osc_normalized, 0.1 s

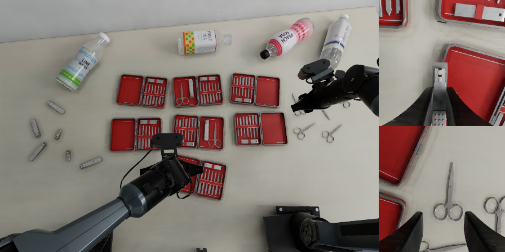R 352 -382 66, 15 2 -99, 26 -97 2, 42. L 191 47 58, 11 3 -99, -5 -100 -4, 12. Camera 156 -4 702, 24 -1 -97, -9 -100 -1

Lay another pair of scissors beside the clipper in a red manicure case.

[-0.020, -0.074, -0.010, 0.004, 0.004, 0.010, 0.14, -0.018, -0.045, -0.016, 0.005, -0.008, -0.078, 1.00]
